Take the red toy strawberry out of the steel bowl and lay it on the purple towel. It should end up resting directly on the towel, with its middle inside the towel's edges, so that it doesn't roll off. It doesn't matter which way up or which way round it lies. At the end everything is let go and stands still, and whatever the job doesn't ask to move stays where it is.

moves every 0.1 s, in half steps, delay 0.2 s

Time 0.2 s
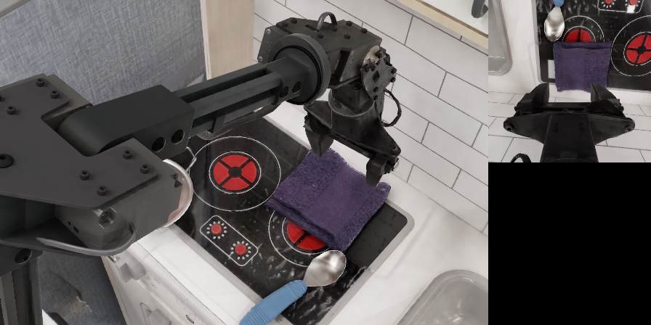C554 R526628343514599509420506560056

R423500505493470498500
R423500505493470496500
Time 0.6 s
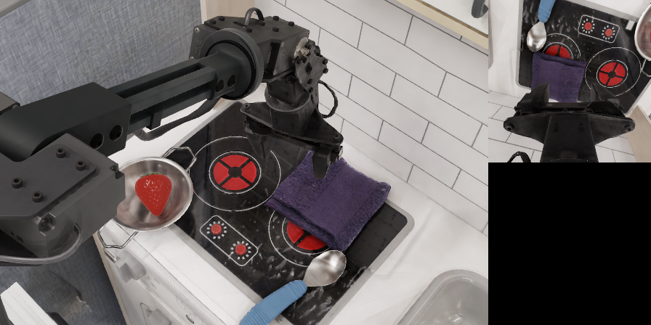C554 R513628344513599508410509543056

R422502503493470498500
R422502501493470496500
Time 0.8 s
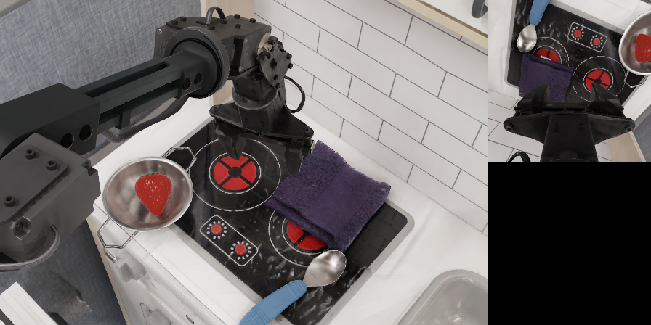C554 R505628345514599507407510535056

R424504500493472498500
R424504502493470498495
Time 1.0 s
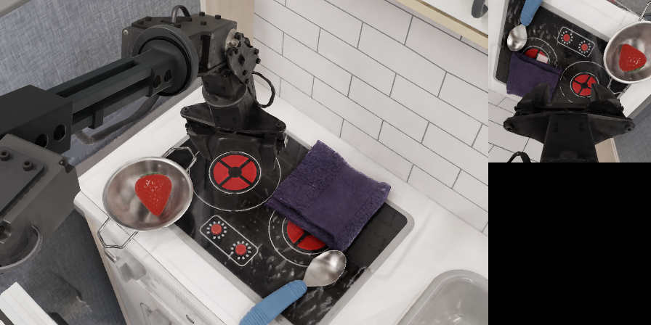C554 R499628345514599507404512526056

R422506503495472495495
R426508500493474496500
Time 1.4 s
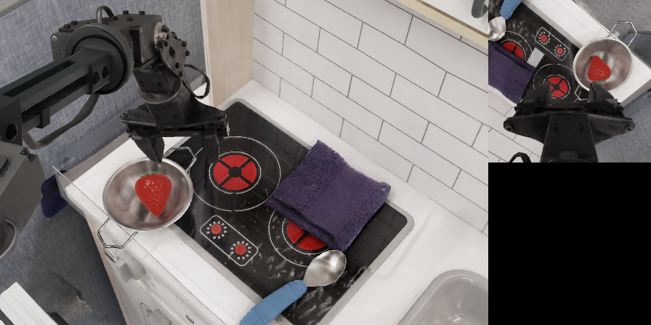C554 R485629347515599506401514507052

R468516494495480497500
R466518494493480498500
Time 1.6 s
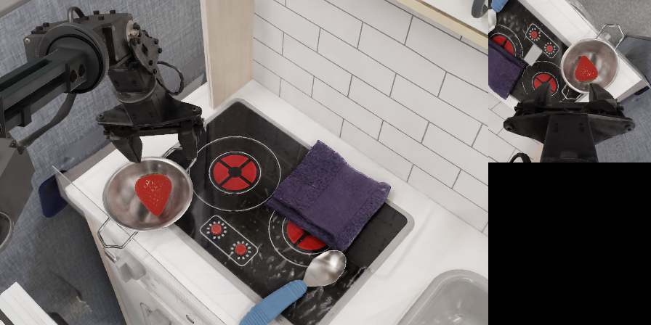C554 R481629347515599506401515502052

R470516495493482498500
R477514497495486497500
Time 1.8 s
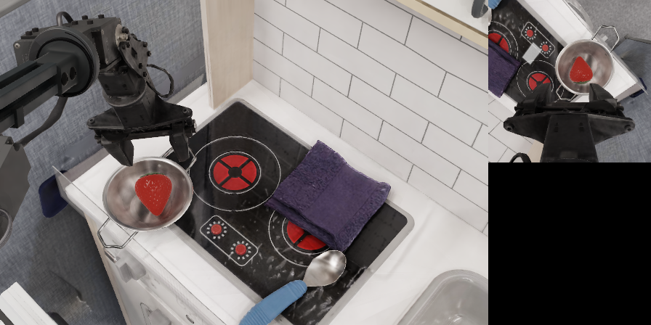C554 R478630347515599507401515497052

R488516493495490497500
R494520491496494499500
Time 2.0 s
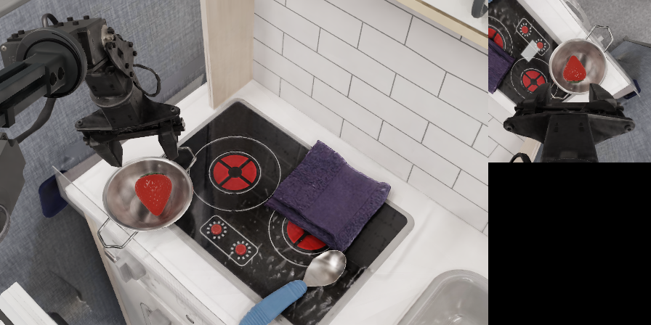C554 R475630348515599508401516493052

R498524492
R498524492
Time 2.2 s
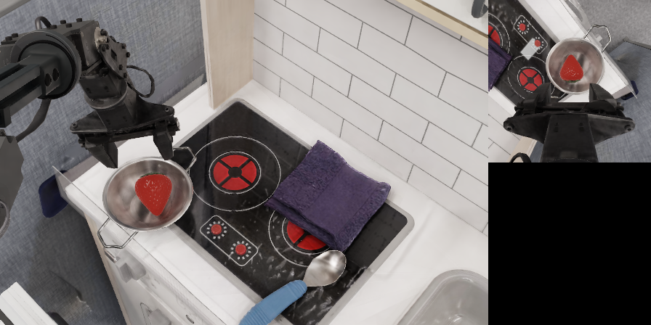C554 R475631348515598508402516491052

R498522492495498497500
R498516492
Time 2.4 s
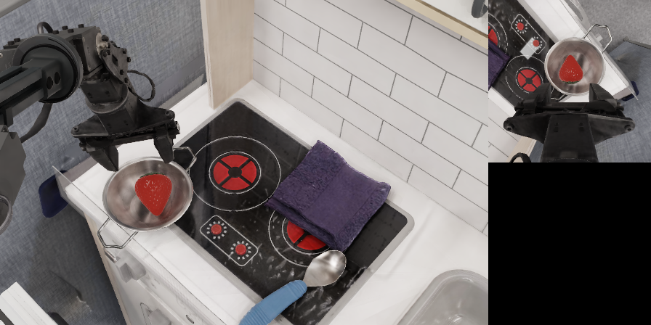C554 R474633348515599508402516491052

R498510492
R496508493
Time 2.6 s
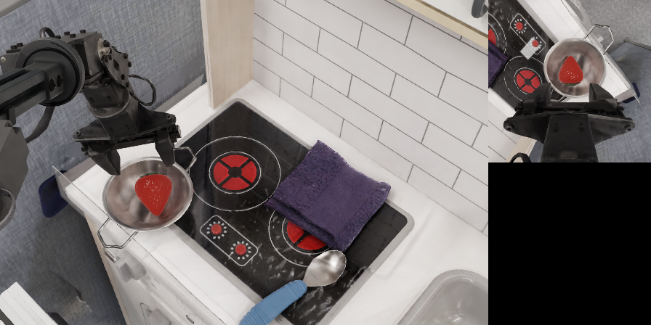C554 R475634348516598508402516490052

R498508492
R498508492
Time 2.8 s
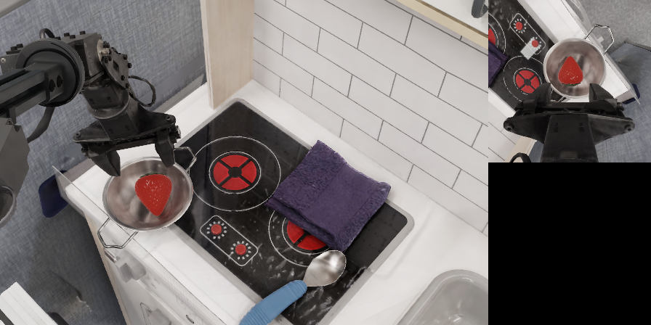C554 R475634348516598508402517490052

R498506492
R497504495
R497502497
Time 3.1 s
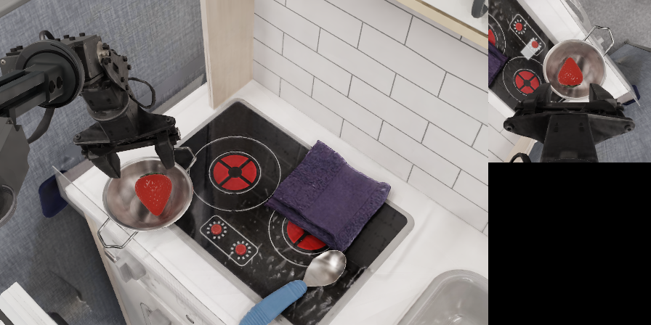C554 R475635348516598507402517489052

hold
hold
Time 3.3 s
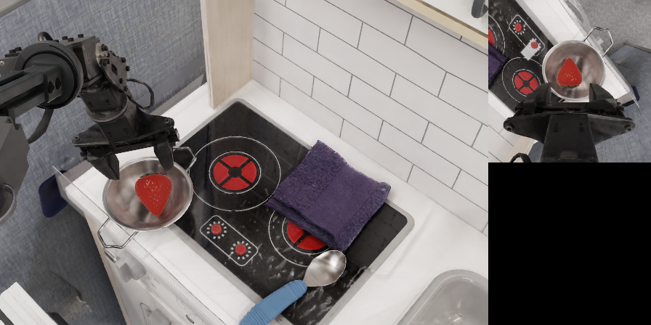C554 R474635347516598507402517489052

hold
R506518499
R512530497499500502500
R511526495
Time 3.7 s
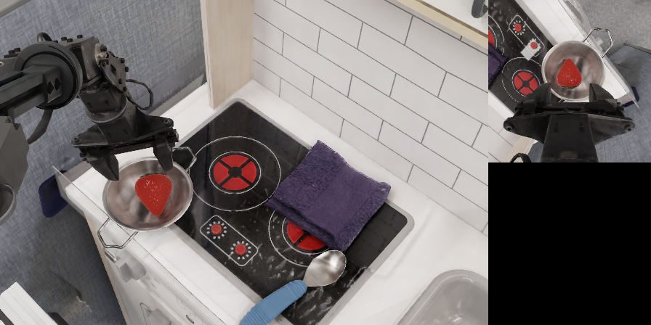C554 R474636347516598507402517488052

R506522499
R506522501
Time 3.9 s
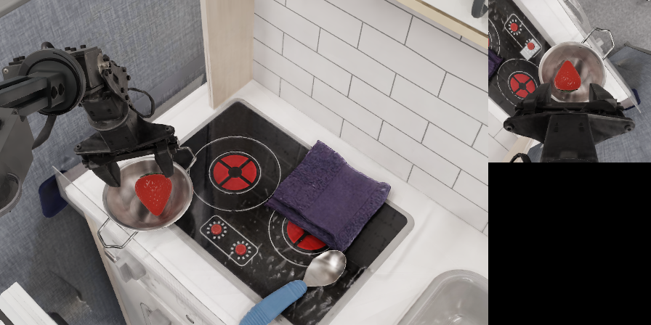C554 R474639347516599506402517488052

R506522501
R508518500
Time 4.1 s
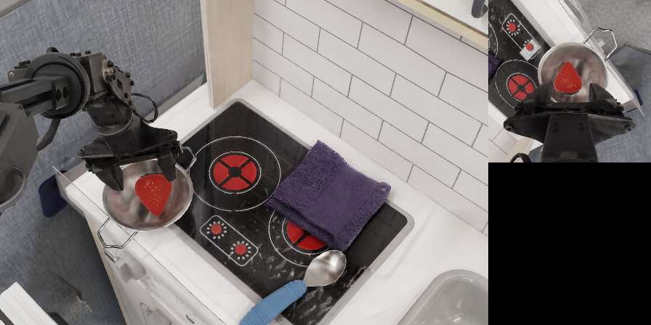C554 R475641347516599506402516488052

R506512499
R506512499
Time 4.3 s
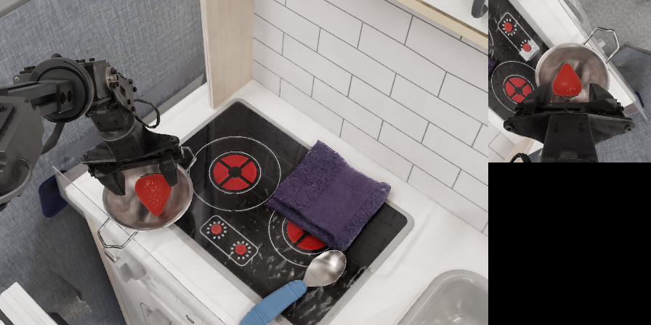C554 R475643347515599506402516488052

R506512501
R506512501
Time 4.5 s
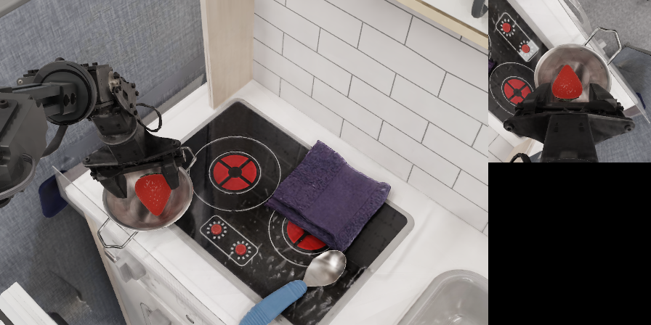C554 R475644347515599506402516488052

R506508501
R506506501
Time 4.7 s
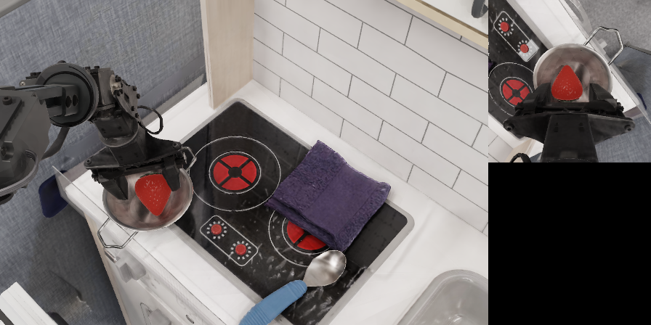C554 R475645347515599506402516488051

R504504499500500500474
R504502499500500500474
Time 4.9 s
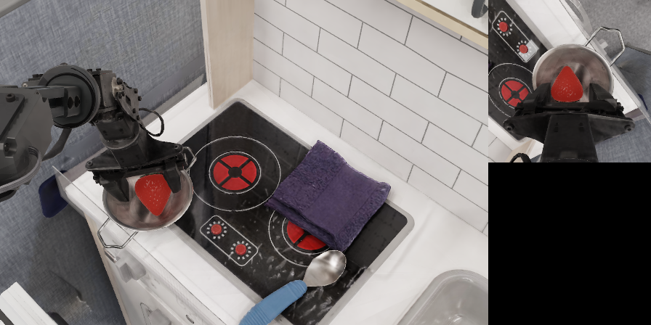C554 R475646347515599506402516488051

R504500501500500500485
R504500501500500500489
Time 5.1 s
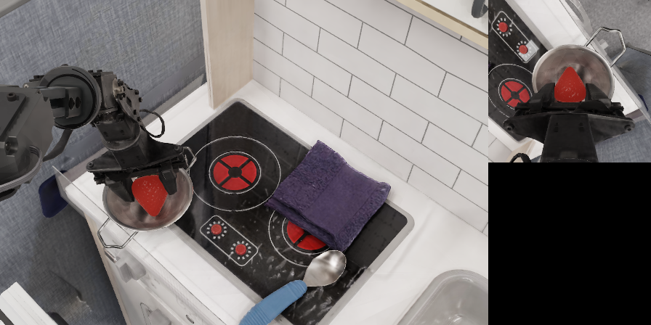C554 R476646347515599506402516488039

R504500501500500500489
R504500501500500500489
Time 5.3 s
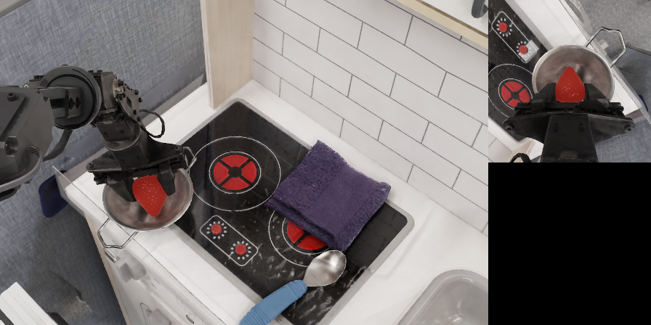C554 R476646347515599506402516488037

hold
hold
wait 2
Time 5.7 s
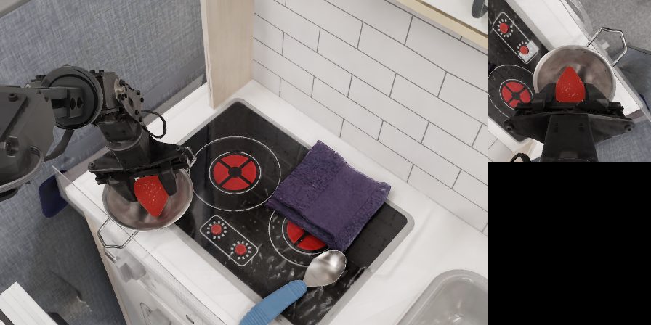C554 R476646347515599506402516488037

R502472500501500504490
R502446500500500508490
R531430501500502510490
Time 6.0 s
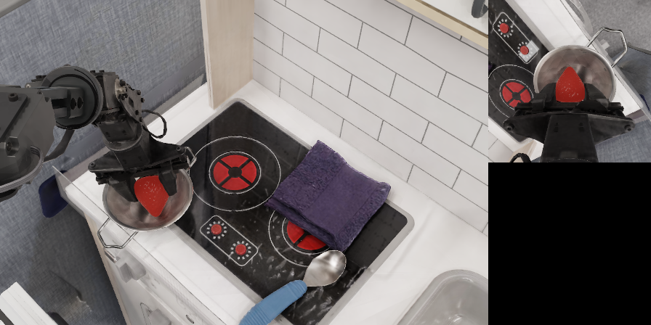C554 R476646347515599505402516487037

R562420509505502511490
R578446508504506509490
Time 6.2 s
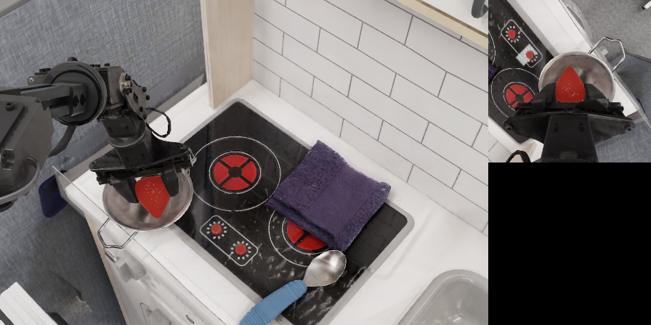C554 R477642346513599502402513485037

R581472505504508507490
R575486502502508508490
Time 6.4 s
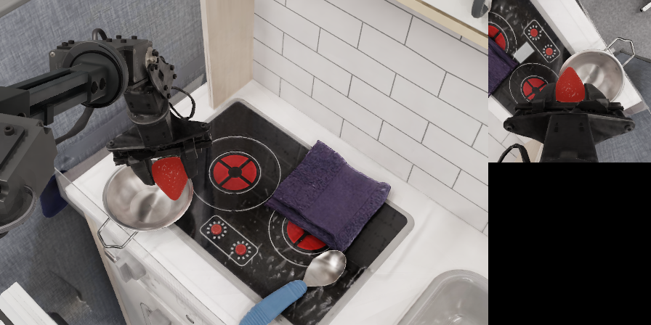C554 R484635347510599503402510484037

R574492500502506508490
R574498500500504510490
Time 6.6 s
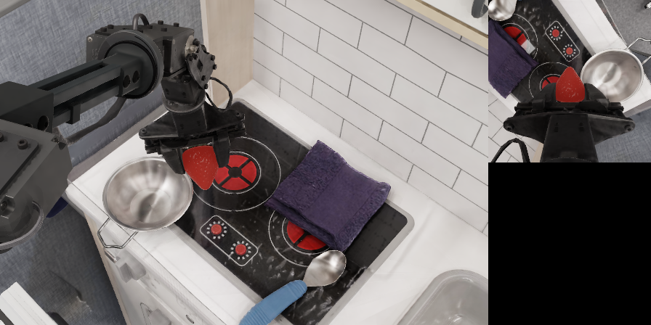C554 R492632347509600505402509485037

R572500501500506510490
R573506503500506508490
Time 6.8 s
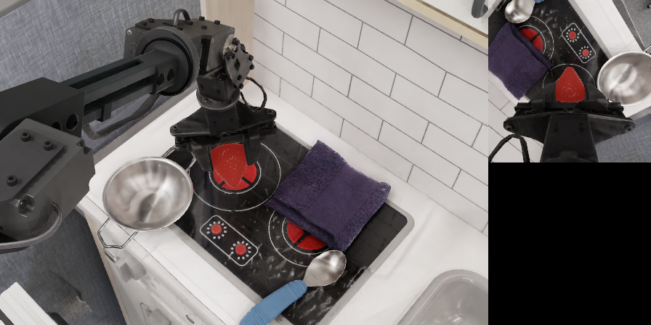C554 R499632347507600505401507485037

R572510501500504508490
R570512501500504510490
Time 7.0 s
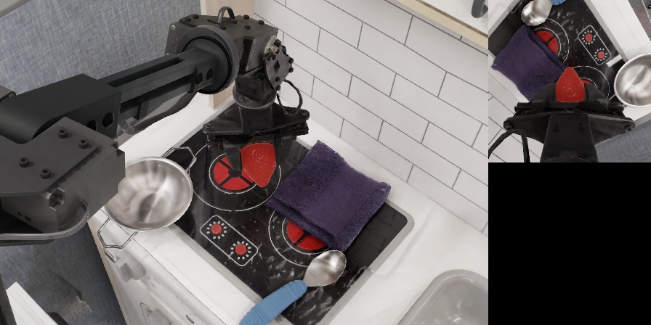C554 R507632348505600504401505486037

R541508500500504508490
R533516502
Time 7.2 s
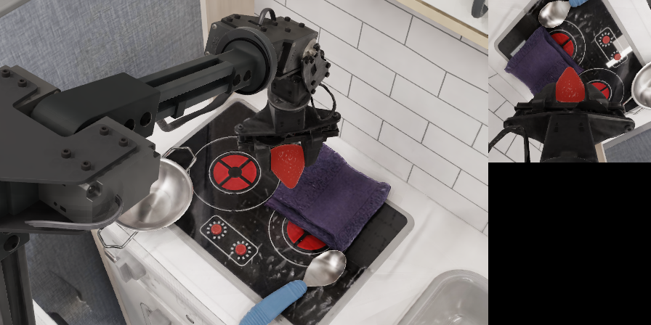C554 R514633348503600504401503486037

R530520503
R530522505
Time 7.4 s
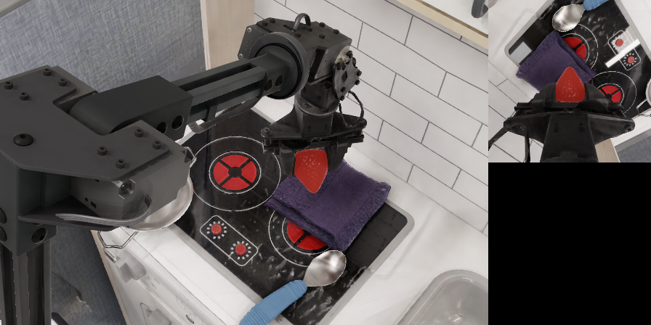C554 R519634347501600503401502487037

R523518503
R512516505
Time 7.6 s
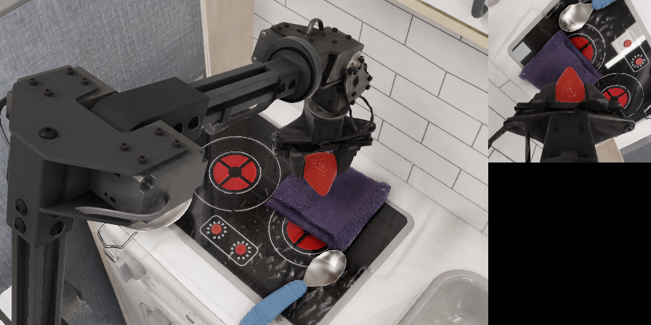C554 R522637347501600503401501486037

R503518505
R499516506
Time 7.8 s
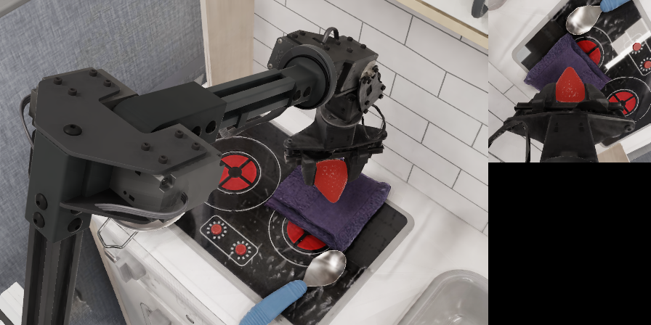C554 R524639347500600502401500487037

R498514507
R499512504
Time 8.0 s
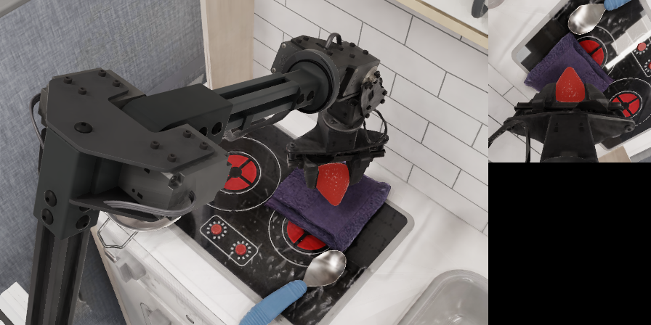C554 R525640347500600502401501487037

R497508505
R497508505
